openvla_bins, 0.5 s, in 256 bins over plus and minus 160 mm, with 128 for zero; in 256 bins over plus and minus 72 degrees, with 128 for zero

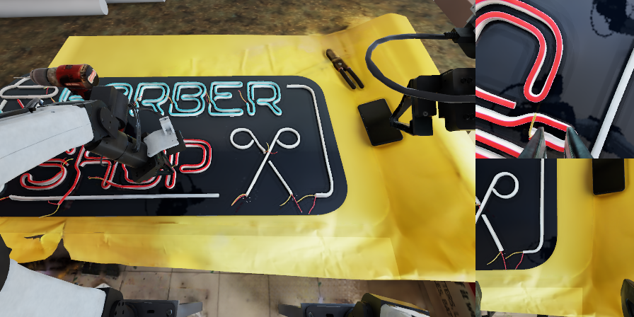R 275 -56 324, 1 7 100, 100 -1 -1, 98. L -174 24 573, 43 33 84, 41 75 -51, 16. Camera 566, -1 -52 -86

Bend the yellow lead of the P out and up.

128 128 128 128 128 128 255 124 127 120 125 85 60 42
